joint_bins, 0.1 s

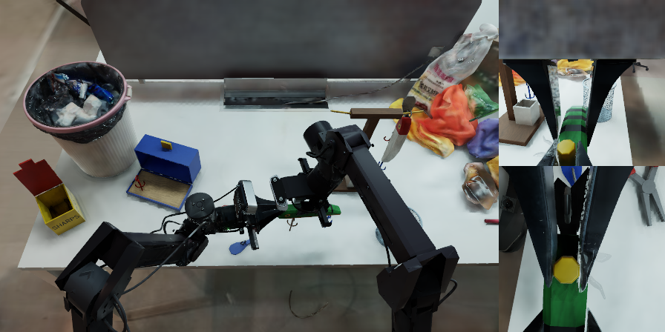R joints 21 120 123 -88 -18 -81, 374 -99 159, -8 30 -95, 97 23 -1, 24. L joints -31 115 54 64 45 -3, 364 -52 173, 24 -97 5, -97 -24 4, 10. Camera -1 6 867, 57 2 -82, 5 -100 1

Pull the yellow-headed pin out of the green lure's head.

128 128 128 128 128 128 0 128 127 128 127 128 128 0
